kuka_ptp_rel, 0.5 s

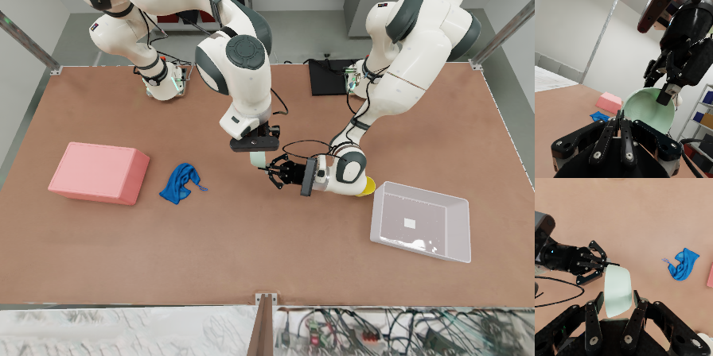R joints 48 28 -3 -77 2 105 43, 481 -16 302, 0 0 -100, 3 -100 0, 63. L joints -14 44 -15 -99 -98 103 119, 532 -4 238, -16 -98 9, -89 19 41, 4. Camera 823 27 941, -34 -1 -94, 0 100 -2

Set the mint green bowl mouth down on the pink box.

R: PTP_REL {A1 0.30, A2 -0.02, A3 -0.39, A4 -0.02, A5 0.09, A6 -0.14, A7 -0.16}
R: GRIP(8.0)
L: PTP_REL {A1 0.01, A2 0.00, A3 0.01, A4 -0.01, A5 0.00, A6 0.05, A7 0.12}
L: GRIP(0.0)
